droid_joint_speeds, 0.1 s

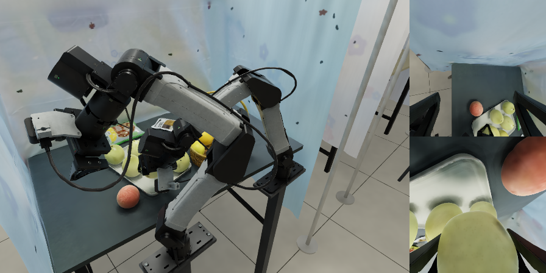R joints 65 111 75 -24 32 -112, 272 146 95, 66 16 -73, 9 95 29, 72. L joints 50 58 92 -83 0 -40, 133 390 364, 42 51 -75, 90 -12 43, 97. Camera -384 459 719, 62 -53 -58, -65 -76 -1

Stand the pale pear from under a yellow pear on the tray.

[0.00, 0.03, 0.03, -0.03, 0.00, 0.00, 0.37, 0.00, 0.00, 0.00, 0.00, 0.00, 0.00, 0.02]
